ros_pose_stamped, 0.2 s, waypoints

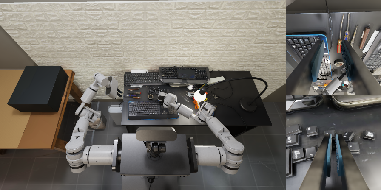R 629 -175 15, 75 -16 -64, -22 -98 0, 5. L 539 253 138, 7 -38 -92, 100 -1 8, 26. Camera -113 38 1283, 49 2 -87, 1 -100 -2
right_pose: {position: {x: 0.6292, y: -0.1746, z: 0.0153}, orientation: {x: 0.901, y: -0.098, z: 0.419, w: 0.046}}
right_gripper: {position: 0.0052}
left_pose: {position: {x: 0.5392, y: 0.2531, z: 0.1377}, orientation: {x: 0.701, y: 0.685, z: -0.111, w: 0.162}}
left_gripper: {position: 0.0257}

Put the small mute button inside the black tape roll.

right_pose: {position: {x: 0.6282, y: -0.1714, z: 0.0318}, orientation: {x: 0.902, y: -0.097, z: 0.419, w: 0.044}}
right_gripper: {position: 0.0017}
left_pose: {position: {x: 0.5392, y: 0.2529, z: 0.1377}, orientation: {x: 0.701, y: 0.685, z: -0.111, w: 0.162}}
left_gripper: {position: 0.0255}
